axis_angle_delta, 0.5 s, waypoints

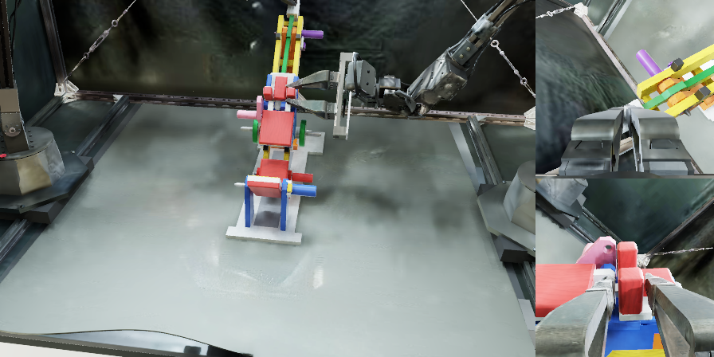R 110 -21 192, 2 100 0, 69 -2 72, 19. L 295 -3 307, 23 -63 -74, -59 52 -63, 0. Camera -745 -87 587, 82 11 -56, 13 -99 0

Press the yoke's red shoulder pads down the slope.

right position: -0.6 0.0 -0.3; rotation: -0.26 0.00 0.97 0.8; gripper: 3.2
left position: -0.2 0.0 0.2; rotation: -0.28 -0.37 0.88 0.1
